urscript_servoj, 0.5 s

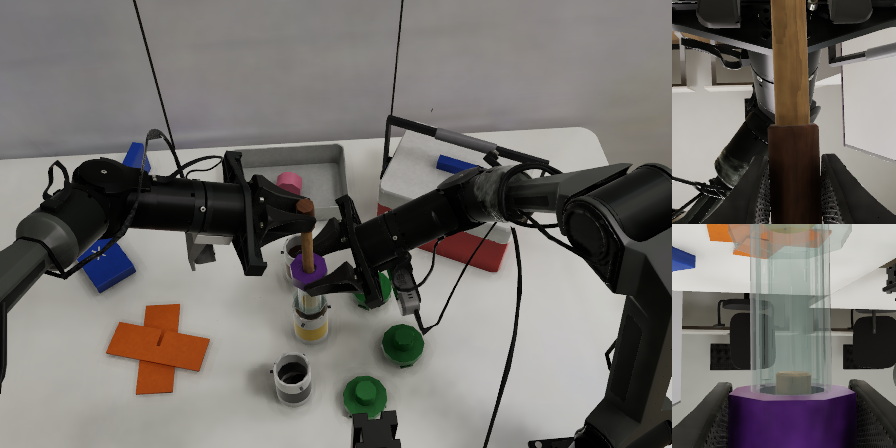R joints 25 109 -55 84 59 45, 261 16 163, -11 89 -44, -99 -12 -1, 46. L joints -19 82 -54 -74 55 -78, 259 26 291, 13 -90 -41, 99 14 0, 20. Camera -211 34 919, 58 -6 -81, -10 -99 0
servoj([0.4291, 1.8950, -0.9621, 1.4652, 1.0233, 0.7898]) # right
rq_move(138) # right
servoj([-0.3398, 1.4369, -0.9449, -1.2926, 0.9659, -1.3589]) # left
rq_move(205) # left

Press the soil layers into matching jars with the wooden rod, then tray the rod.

servoj([0.4276, 1.8956, -0.9567, 1.4672, 1.0218, 0.7865]) # right
rq_move(255) # right
servoj([-0.3390, 1.4337, -0.9520, -1.2982, 0.9739, -1.3547]) # left
rq_move(255) # left
